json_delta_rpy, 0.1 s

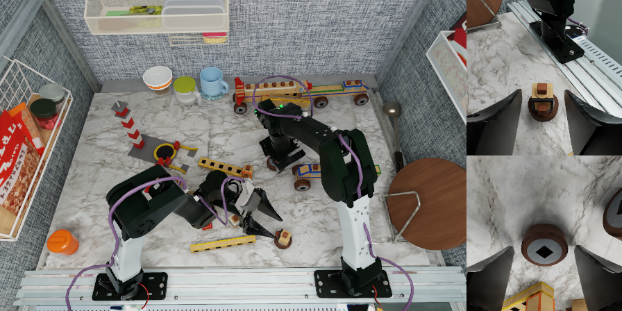R 388 -125 22, 14 -22 -97, -87 -49 -2, 73. L 135 -95 95, -46 -89 0, -89 46 -1, 49. Camera -117 3 859, 54 1 -84, -1 -100 -2

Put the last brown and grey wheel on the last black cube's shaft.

{"left": {"grip": 0.59}}
